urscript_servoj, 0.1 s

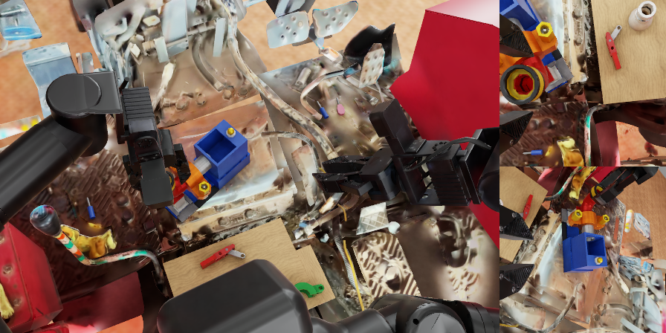R joints 67 -61 -94 -144 -117 62 -3, 312 -273 340, 54 47 -70, 46 -86 -22, 29. L joints 73 161 74 -78 7 -41 -80, 448 16 263, 1 1 -100, 13 99 1, 67. Camera 7 4 1167, 41 -16 -90, -38 -93 0
servoj([1.1743, -1.0722, -1.6406, -2.5065, -2.0471, 1.0896, -0.0575]) # right
rq_move(182) # right
servoj([1.2695, 2.8152, 1.2994, -1.3533, 0.1168, -0.7087, -1.3981]) # left
rq_move(89) # left

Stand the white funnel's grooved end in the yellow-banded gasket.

rq_move(183) # right
servoj([1.2427, 2.8142, 1.3107, -1.3497, 0.1526, -0.7159, -1.4283]) # left
rq_move(88) # left
